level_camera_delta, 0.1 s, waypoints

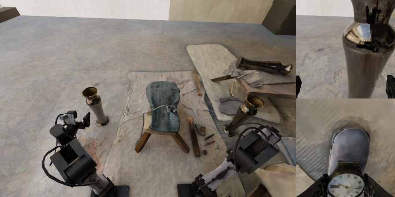R 569 810 288, 7 100 -5, 76 -9 -64, 39. L -408 652 485, 12 2 99, 99 -2 -12, 93. Camera 870, 0 73 68, 100 0 0

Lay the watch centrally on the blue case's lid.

R502511496498502499495 L500501500500500500501
